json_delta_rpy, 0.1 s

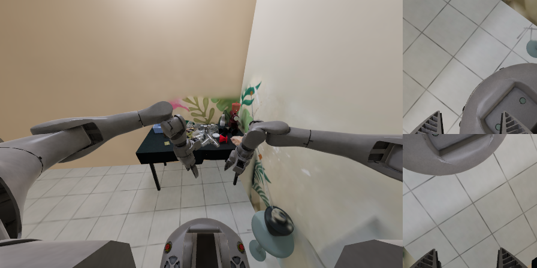R 360 -160 156, 25 11 -96, 40 89 21, 64. L 336 75 177, 15 -16 -97, -72 -70 1, 64. Base. Camera -117 25 698, 86 0 -50, 0 -100 0

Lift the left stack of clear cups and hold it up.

{"right": {"grip": 0.54}, "base": {"forward": 4.6, "left": 1.4, "turn_left": -0.1}}
